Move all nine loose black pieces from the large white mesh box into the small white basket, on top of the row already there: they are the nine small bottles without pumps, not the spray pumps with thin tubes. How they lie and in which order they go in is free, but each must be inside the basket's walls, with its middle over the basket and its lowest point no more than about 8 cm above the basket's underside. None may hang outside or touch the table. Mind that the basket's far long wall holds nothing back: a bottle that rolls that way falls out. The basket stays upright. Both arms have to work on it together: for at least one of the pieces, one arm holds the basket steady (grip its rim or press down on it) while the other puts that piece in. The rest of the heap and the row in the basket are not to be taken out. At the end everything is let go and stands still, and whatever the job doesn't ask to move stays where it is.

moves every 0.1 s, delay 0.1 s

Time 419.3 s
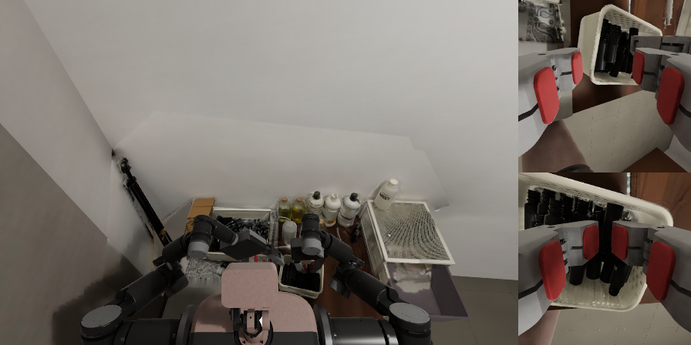C547 R548784366510599500599490498019e577721346 L508760363556583501583444499066e410717347

R501500500499500501509
R501500501497502501509
R501501502497503501500
R501501502498503501500
R502500502497503501500
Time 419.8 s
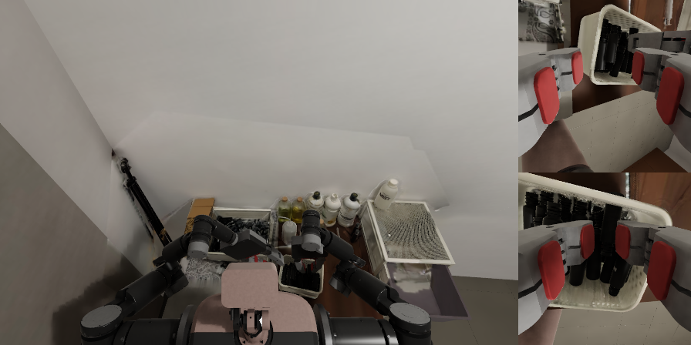C547 R549784367509600497599491496027e578720346 L508760363556583501583444499063e410717347

R502500502497503501500e508493504
R502500502498503501500
R503500502498503501500
R501501502498502501500
R501501502498502501514
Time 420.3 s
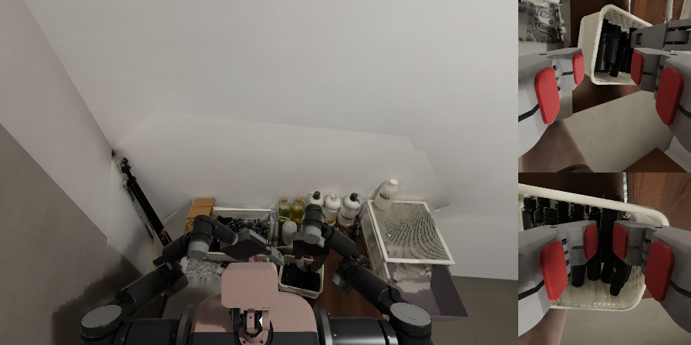C547 R550784367507599492599492491026e580718348 L508760363556583501583444499064e410717347

R501500502497503501512
R501500502497503501500
R501500502497503501500
R501500502497503501500
R502500502498503501500
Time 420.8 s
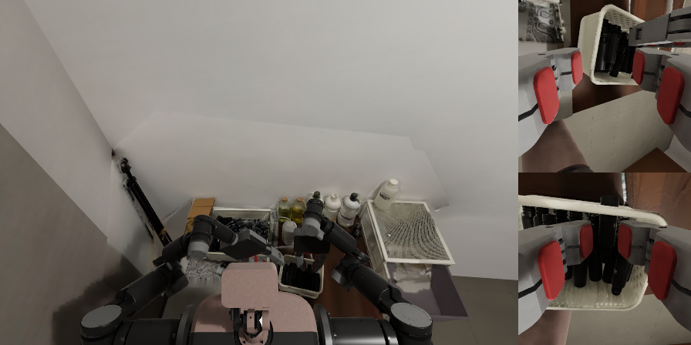C547 R550785368505599487599493487037e581716349 L508760363556583501583444499064e410717347

R502501502498503502500
R501501502497503502500
R501500501498502501500
R500500501499501500508
R500502501499501500505
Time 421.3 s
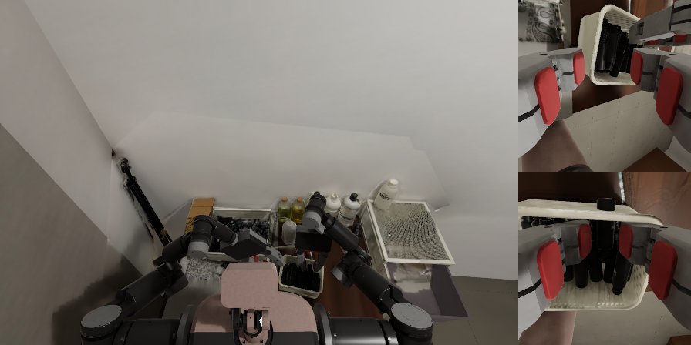C547 R551785369503598483598494482038e583714349 L508760363556583501583444499061e410717347

R501502501499501501500
R501502500499501501500
R501502500498502501500
R500502501
hold
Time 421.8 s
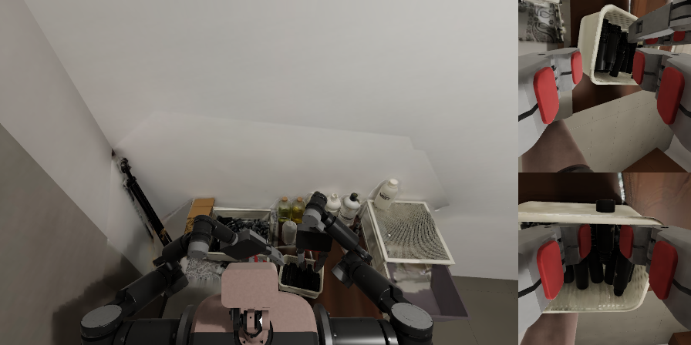C547 R551786369502598480598494480041e583714349 L508760363556583501583444499066e410717347

R500501500
R500502500
R500502500
R500502500
R500502500
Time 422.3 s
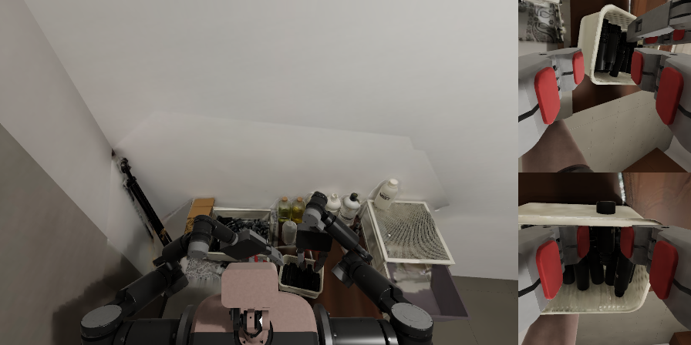C547 R551787370501598480598495480042e583714349 L508760363556583501583444499062e410717347

R500502499
R500502499
hold
hold
hold
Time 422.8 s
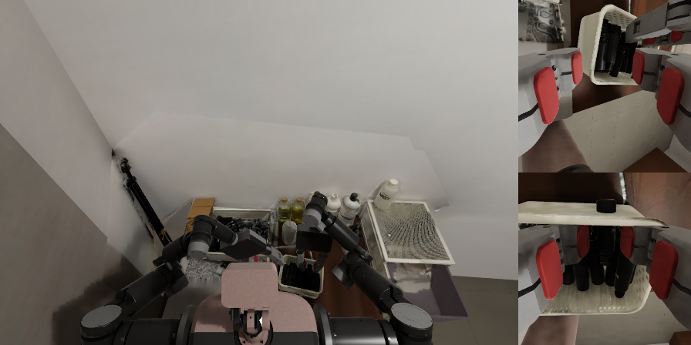C547 R551788369501598480598495480041e584715349 L508760363556583501583444499066e410717347

hold
hold
hold
hold
hold
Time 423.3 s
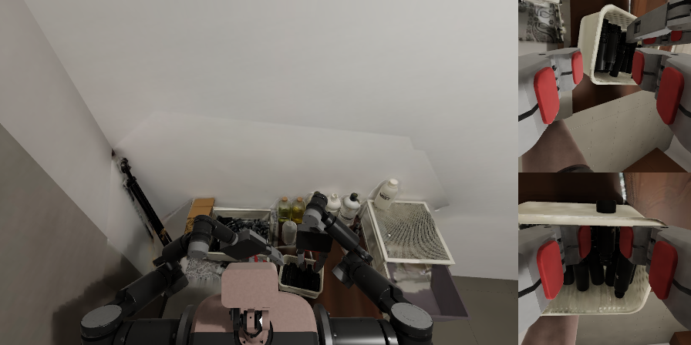C547 R551788369501598480598495480040e584715349 L508760363556583501583444499065e410717347

hold
hold
hold
hold
hold
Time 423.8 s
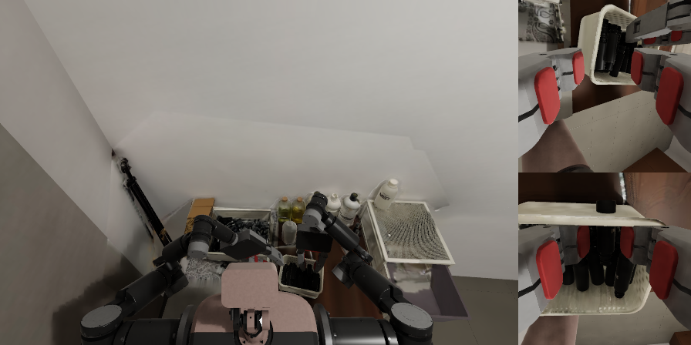C547 R551788369501598480598495480042e584715349 L508760363556583501583444499064e410717347

hold
hold
hold
hold
hold
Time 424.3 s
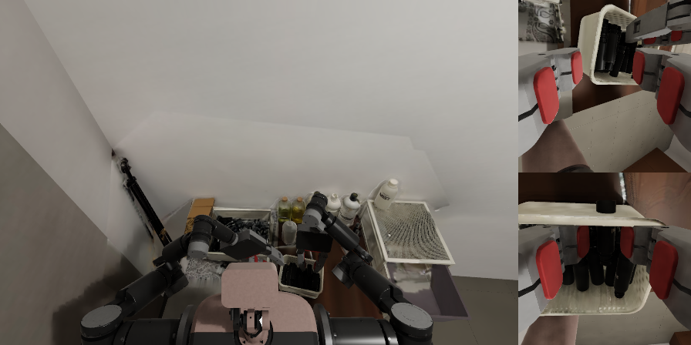C547 R551788369501598480598495480041e584715349 L508760363556583501583444499064e410717347

hold
hold
hold
hold
hold
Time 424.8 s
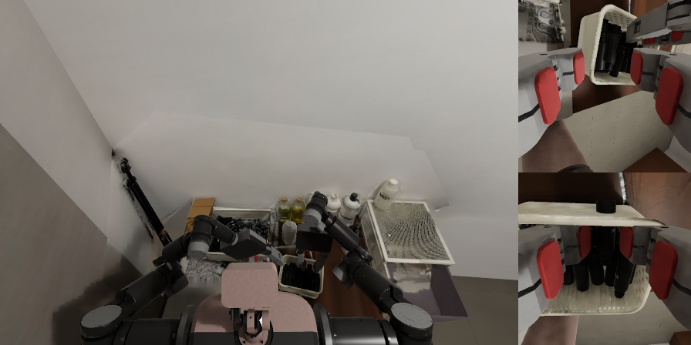C547 R551788369501598480598495480040e584715349 L508760363556583501583444499063e410717347

hold
hold
hold
hold
R500501501500501500500
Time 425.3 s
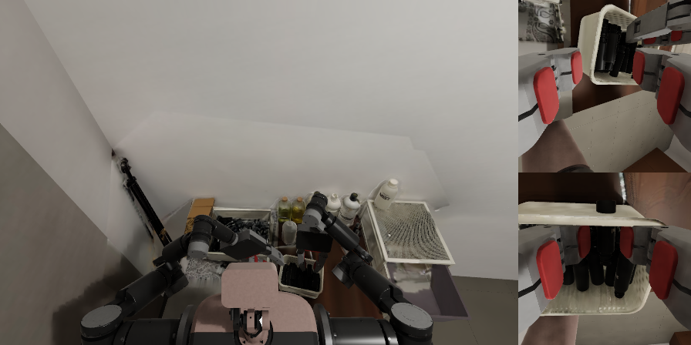C547 R551788369501598480598495480041e584715349 L508760363556583501583444499066e410717347

R500502501
R500502500500501500500
R500502500
R500502500
R500502500
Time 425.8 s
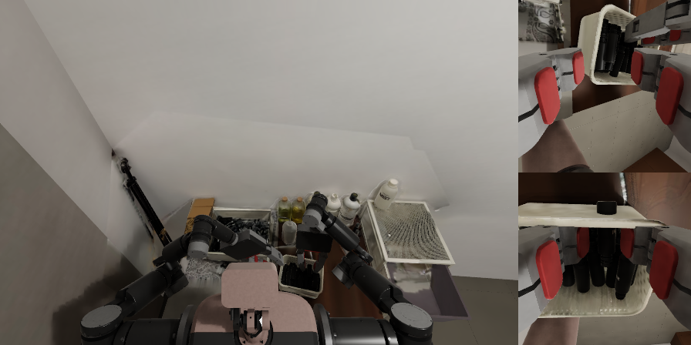C547 R551788369501598480598495479042e584715349 L508760363556583501583444499062e410717347

R500503500
R500502500
R500502500
R500502500
hold
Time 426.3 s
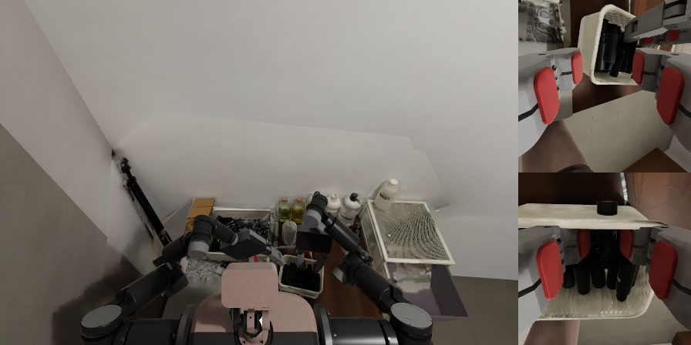C547 R551789369500598480598495479040e584716349 L508760363556583501583444499066e410717347

R500502500
R500502500
hold
R500502500
R500502500
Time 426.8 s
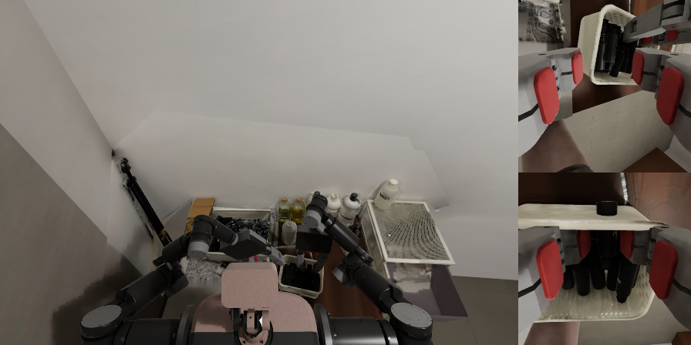C547 R551790369500598480598495478041e584716349 L508760363556583501583444499063e410717347

R500502500
R500502500
R500502499
R500502500
R500502500
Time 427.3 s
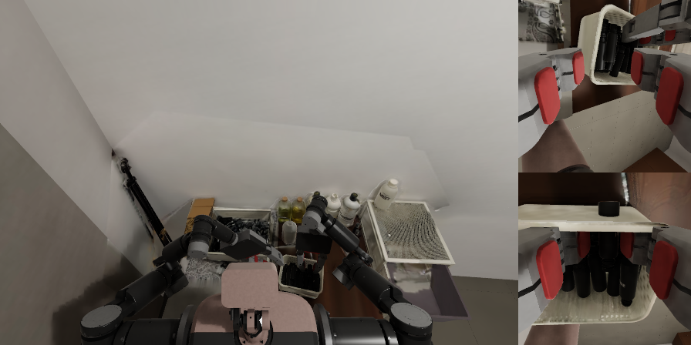C547 R551791369500598480598495478041e584717349 L508760363556583501583444499064e410717347

R500502500
hold
hold
hold
R500499500
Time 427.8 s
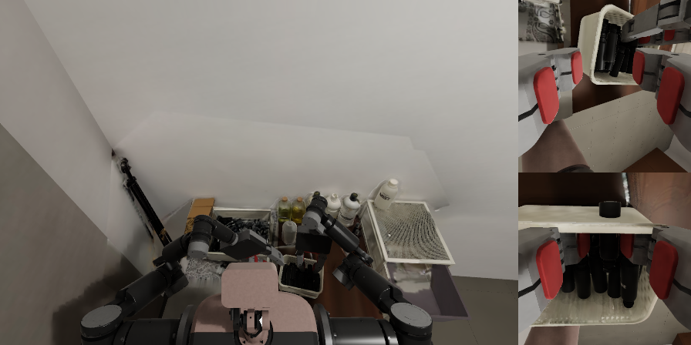C547 R551791369500598480598495478041e584717348 L508760363556583501583444499064e410717347

R500498500
R500498500
R500498500
R500497500
hold
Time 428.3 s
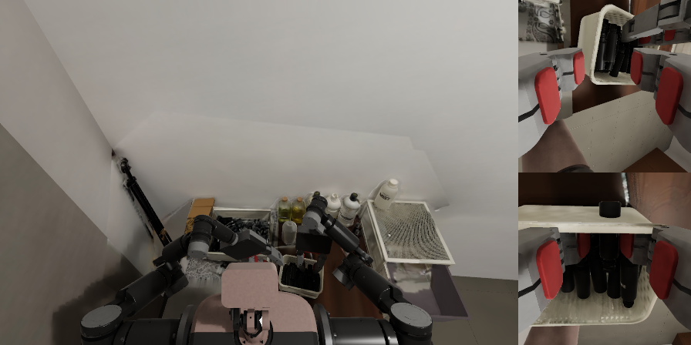C547 R551791369500598480598495479041e584717348 L508760363556583501583444499063e410717347

hold
hold
hold
hold
hold
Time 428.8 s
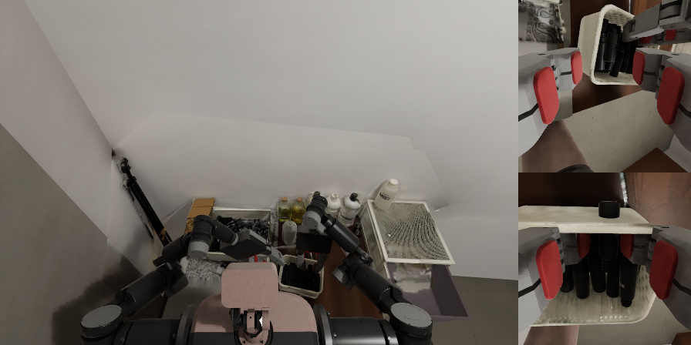C547 R551791370501598480598495478041e584717349 L508760363556583501583444499066e410717347

hold
hold
hold
hold
hold
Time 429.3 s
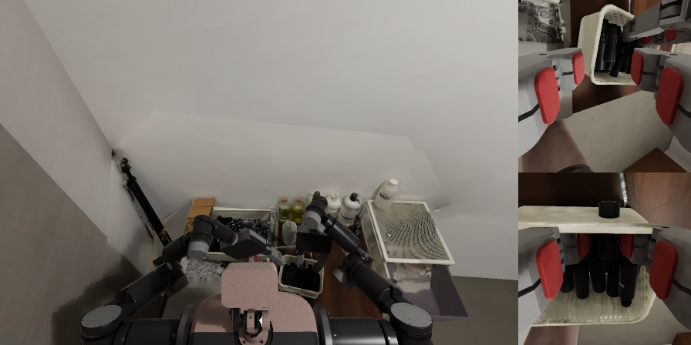C547 R551791370501598480598495478041e584717349 L508760363556583501583444499062e410717347

hold
hold
hold
hold
hold
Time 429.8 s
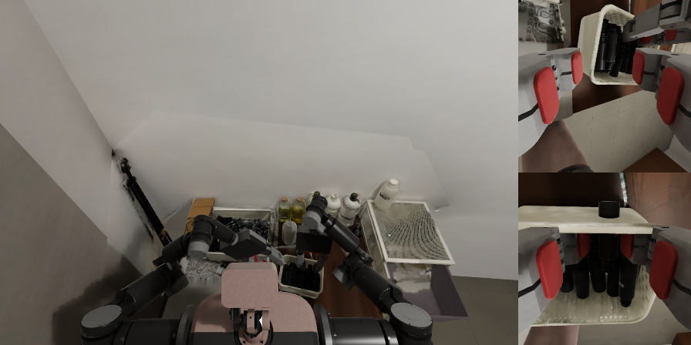C547 R551791370501598480598495478041e584717349 L508760363556583501583444499066e410717347

hold
hold
hold
hold
hold
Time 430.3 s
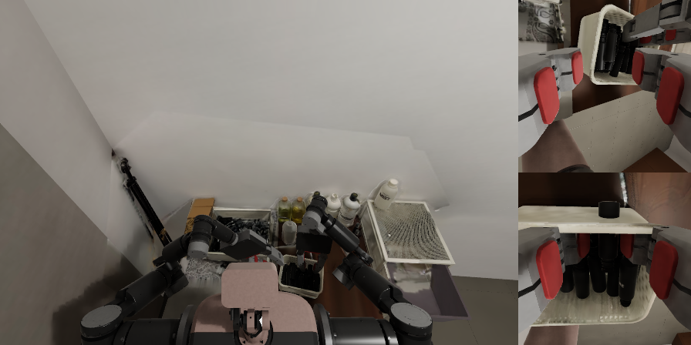C547 R551791370501598480598495478041e584717349 L508760363556583501583444499063e410717347

hold
hold
hold
hold
hold
